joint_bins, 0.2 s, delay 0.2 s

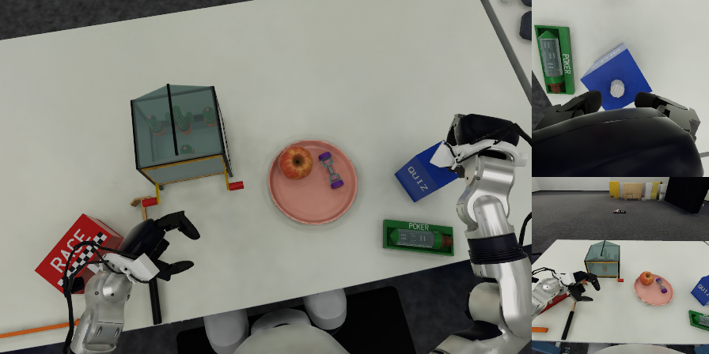R joints -38 -71 36 20 -28 26 32, 345 -375 166, 2 0 -100, 97 -25 2, 37, tips -20 60 131, -21 104 125, -47 35 52. L joints -9 64 -20 -19 -23 22 -24, 267 132 126, -26 -77 -58, 95 -33 1, 38, tips 21 60 133, 18 102 131, 49 36 55. Camera 181 6 755, 30 -5 -95, -18 -98 0

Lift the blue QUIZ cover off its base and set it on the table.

132 129 128 127 128 130 124 114 128 128 128 128 128 128 128 128 128 128 128 128 128 128 128 128 116 128 128 128 128 128 128 128 128 128
